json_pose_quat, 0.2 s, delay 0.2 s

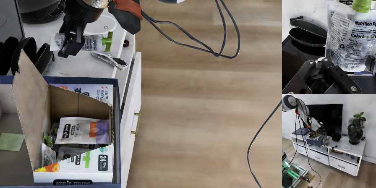R 711 -14 192, 47 -20 -86, -18 93 -31, 58. Camera 432 829 747, 10 -77 -63, -99 -13 0
{"arm": {"position": [0.711, -0.014, 0.192], "rotation": [0.229, -0.127, 0.956, -0.133], "gripper": 0.058}}

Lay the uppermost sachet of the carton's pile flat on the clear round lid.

{"arm": {"position": [0.729, -0.143, 0.179], "rotation": [0.229, -0.137, 0.957, -0.113], "gripper": 0.018}}
